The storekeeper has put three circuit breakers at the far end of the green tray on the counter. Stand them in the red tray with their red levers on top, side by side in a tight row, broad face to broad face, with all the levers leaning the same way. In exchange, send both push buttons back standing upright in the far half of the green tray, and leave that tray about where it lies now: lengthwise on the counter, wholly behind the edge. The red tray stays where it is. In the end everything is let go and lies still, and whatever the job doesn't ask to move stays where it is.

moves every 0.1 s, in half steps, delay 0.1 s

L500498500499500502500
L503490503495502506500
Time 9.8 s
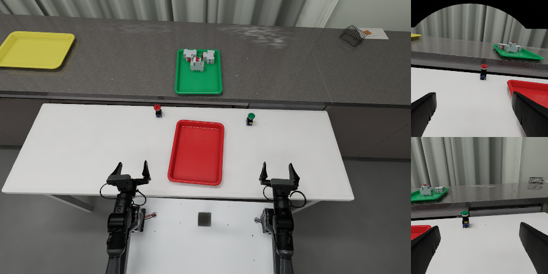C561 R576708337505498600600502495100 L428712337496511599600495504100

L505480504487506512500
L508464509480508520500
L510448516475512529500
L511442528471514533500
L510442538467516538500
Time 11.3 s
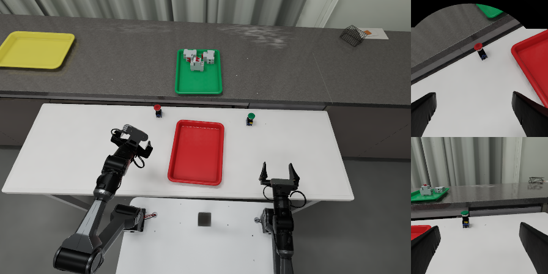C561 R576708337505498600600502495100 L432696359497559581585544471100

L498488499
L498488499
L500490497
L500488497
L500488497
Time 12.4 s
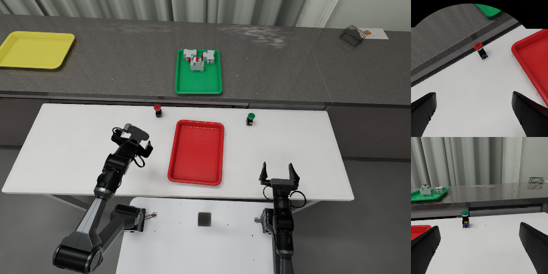C561 R576708337505498600600502495100 L432696359496559581585545471100

L497492497
L498492499
L497492497
L498492496
L497492497
L500492497
L500492497
L497492497
R502500501497500500500 L497492497
R500500506490500505500 L497492497
R501500511481500510500 L497492497
R500494518471500515500 L497492497
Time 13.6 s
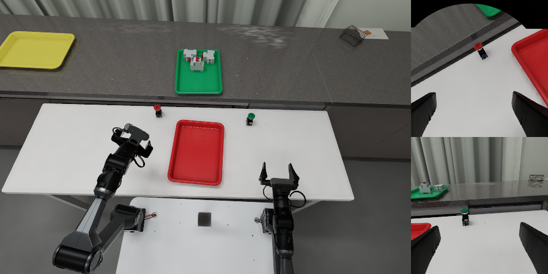C561 R576711338505505600600503495100 L432696359496559581585545471100

R495478525465498520500 L497492497
R487468534461496524500 L497492497
R479470543455494527500 L498492496
R467476551453490531500 L498492496
R459478557453488533500 L497492497
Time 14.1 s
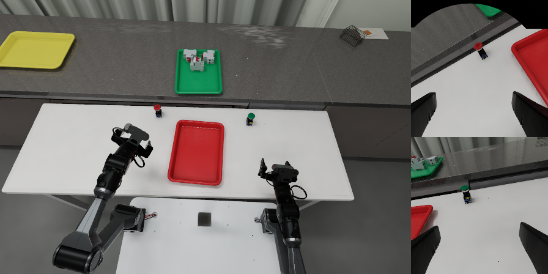C561 R573713344498543590598519493100 L432696359496559581585545471100

R451478560456484533500 L497492497
R447478562460480531500 L497492497
R445476561467480529500 L497492497
R449476554474482528500 L497492497
R457476544483484523500 L497492497
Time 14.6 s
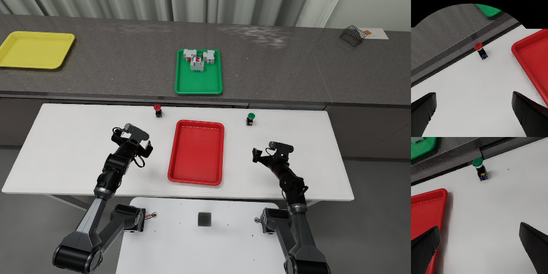C561 R564713354480564574593535494100 L432696359496559581584545471100

R467474529491488516500 L500494497
R476472516498492511500 L500494497
R484470507502494507500 L500494497
R486470504503496505500 L498494499
R486468501505496507500 L498496499
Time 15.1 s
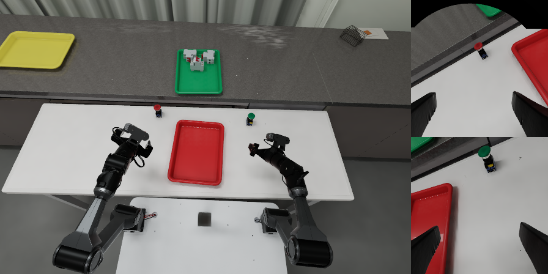C561 R562715357475568569592540494100 L432696359496559581584545471100

R486470501505496507500 L498496499
R486470501506496505500 L498496499
R486470501506496505500 L498496499
R486470501505496504500 L498494499
R487470502505496504500 L498496499
R489470501506496505500 L498496499
R487468502506496505500 L498496499
R487468502506494505500 L498496499
R487470502506496505500 L498494499
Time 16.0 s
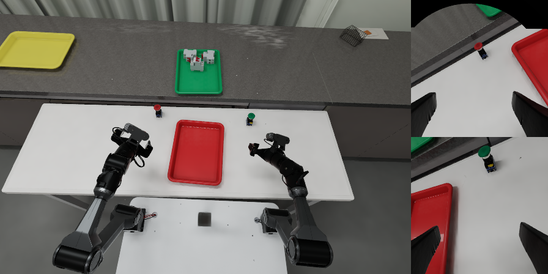C561 R562715357475568569592540494100 L432696359496559581584545471100

R487470502506496505500 L498494499
R487470502505496504500 L498496499
R487470502505496504500 L498496499
R484472507501494508460 L508496515496502502460
R480472514498492511460 L519498530493506505460
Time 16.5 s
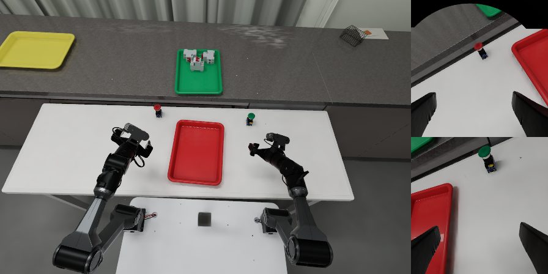C561 R562715358475568568592540494086 L432695360496559581584545471086

R480470511499492510460 L534504550489510506460
R482470508501494508473 L543512563487512510471
R485468503503496505486 L538510557489512509483
R486468501505496507500 L538510557490512512494
R486468501505496507500 L541510559491512513500
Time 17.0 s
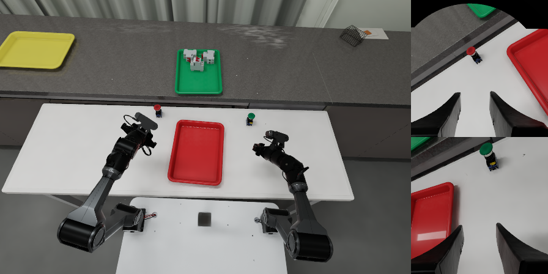C561 R561715359473570566591542493039 L439698371499566575580545461037

R487468500505494507500 L543510561493514515500
R484468500505494507500 L537510553495512515500
R486468501506494505500 L530506542498512514500
R486468501506494505500 L524500534500510513500
R486468501506494505500 L519494527501508511500
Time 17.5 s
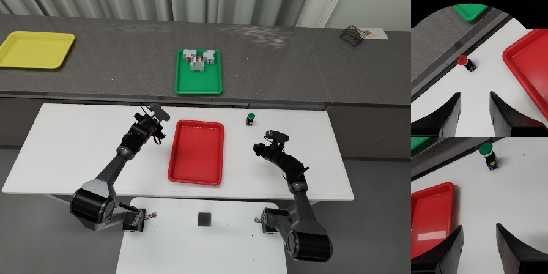C561 R561715359472570566591542494039 L446703383499571571573549452037

R486468501506496505500 L516490519502508510500
R486470501505496507500 L509488508502506507500
R486470501505496507500 L505486504503504505500
R486468501505496507500 L505486504503504505500
R486470501505496507500 L506486505503504505500
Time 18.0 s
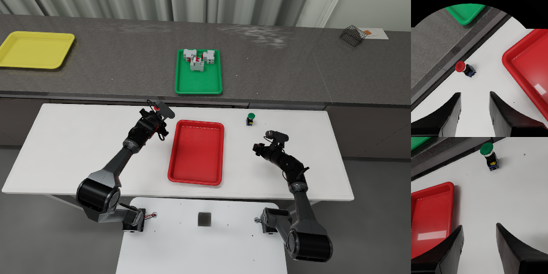C561 R561715359472570566591542494039 L449704387499571570569551449037

R486470501505496507500 L508486507503504505500
R486470501505496507500 L508484507503506508500
R486468501505496507500 L505482504505504507500
R486468501505496507500 L501480498503504505500
R489474501505496504500 L498480496
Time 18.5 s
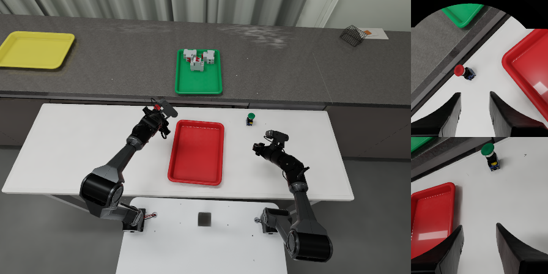C561 R561714359471569566590543495039 L451705390498572570567553448037

R490476499505496504500 L498478493
R490478499505496504500 L498480490
R490478499 L496480489
R491478498 L496480489
R491478498 L496480489
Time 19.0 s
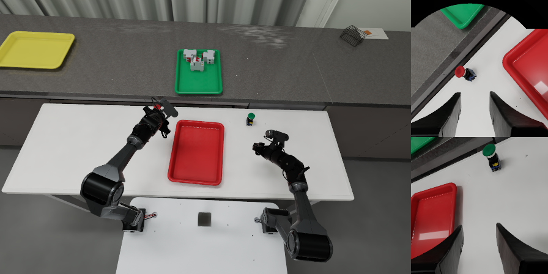C561 R560714359471569566590543495039 L451705390498571570566553447037

R491478498 L496480489
R491478498 L496480489
R491478498 L498482490
R491478498 L498482493
R490478499 L498488496
